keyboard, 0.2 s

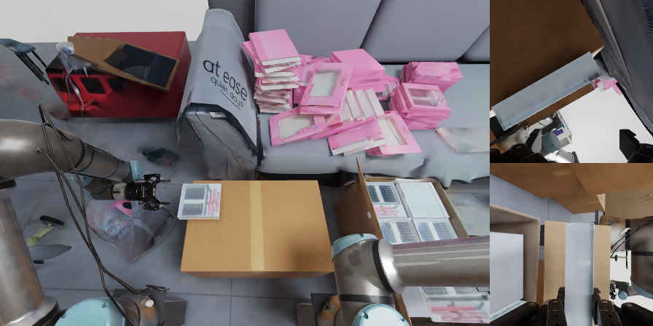R 675 728 23, -93 38 0, -38 -93 0, 30. L -317 803 365, 100 0 -2, 2 -49 87, 87. Camera 778, -1 85 53, 100 1 0

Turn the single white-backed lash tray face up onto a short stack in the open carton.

R> f12 x30
